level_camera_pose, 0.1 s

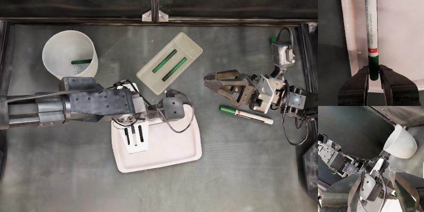R 109 524 186, -97 -10 23, 5 82 57, 31. L -55 674 120, 3 100 0, 20 -1 -98, 13. Camera 703, 1 97 25, 100 -1 0
R527631297403490523505582557031 L486668280503600500520499402013

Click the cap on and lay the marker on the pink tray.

R534627299409494540520581556032 L486671279503600500519499402000
